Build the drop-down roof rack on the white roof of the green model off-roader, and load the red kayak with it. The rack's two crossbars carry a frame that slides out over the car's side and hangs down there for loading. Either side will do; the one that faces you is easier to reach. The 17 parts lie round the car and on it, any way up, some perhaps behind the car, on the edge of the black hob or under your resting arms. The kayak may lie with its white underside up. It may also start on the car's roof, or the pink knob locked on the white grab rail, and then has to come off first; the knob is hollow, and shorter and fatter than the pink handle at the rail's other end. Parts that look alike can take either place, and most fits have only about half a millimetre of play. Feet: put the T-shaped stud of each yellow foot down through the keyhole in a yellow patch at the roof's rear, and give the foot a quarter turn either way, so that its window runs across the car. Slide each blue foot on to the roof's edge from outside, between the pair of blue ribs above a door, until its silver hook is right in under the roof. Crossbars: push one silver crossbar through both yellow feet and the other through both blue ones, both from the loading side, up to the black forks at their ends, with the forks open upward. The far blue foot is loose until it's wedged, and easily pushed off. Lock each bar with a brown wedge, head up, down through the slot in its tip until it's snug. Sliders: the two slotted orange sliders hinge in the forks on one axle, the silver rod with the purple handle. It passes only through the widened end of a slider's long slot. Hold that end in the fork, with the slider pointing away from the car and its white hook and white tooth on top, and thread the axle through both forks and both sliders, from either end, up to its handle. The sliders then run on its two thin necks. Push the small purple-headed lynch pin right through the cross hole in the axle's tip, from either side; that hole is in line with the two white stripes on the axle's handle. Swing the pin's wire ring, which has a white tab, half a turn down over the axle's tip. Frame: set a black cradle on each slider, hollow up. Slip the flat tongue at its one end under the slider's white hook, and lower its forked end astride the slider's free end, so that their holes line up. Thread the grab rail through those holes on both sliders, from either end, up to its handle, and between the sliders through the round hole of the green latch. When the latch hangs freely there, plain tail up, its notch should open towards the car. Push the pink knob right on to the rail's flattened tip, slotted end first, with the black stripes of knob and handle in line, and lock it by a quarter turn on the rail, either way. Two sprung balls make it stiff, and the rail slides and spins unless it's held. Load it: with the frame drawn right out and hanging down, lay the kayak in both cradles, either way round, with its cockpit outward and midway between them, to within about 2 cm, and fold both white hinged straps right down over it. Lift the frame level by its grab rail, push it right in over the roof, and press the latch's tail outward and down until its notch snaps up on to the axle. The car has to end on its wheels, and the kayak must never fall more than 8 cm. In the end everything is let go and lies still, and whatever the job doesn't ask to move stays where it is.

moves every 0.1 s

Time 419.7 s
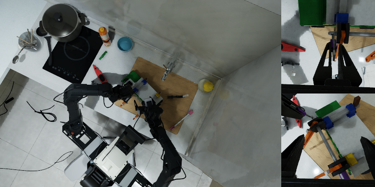C581 R504813291468554578595517527092 L481817303530591529570500428009

R496503501
R498502500
R499502500
R499502500
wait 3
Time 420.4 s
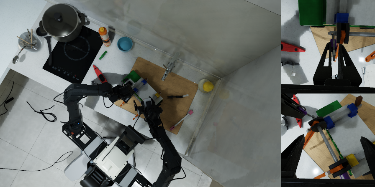C581 R503813291468554578595517528092 L481817303530591529570500428009

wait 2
L500502501498499502491
L501504502496499504491
L502507502497499504491
L503509501
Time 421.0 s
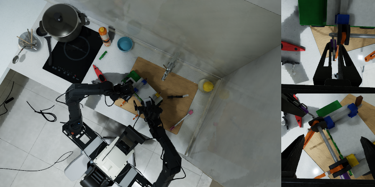C581 R503813291468554578595517528092 L481817304528592527570499429009

L502509500
L502508500
L501506500
L500506499
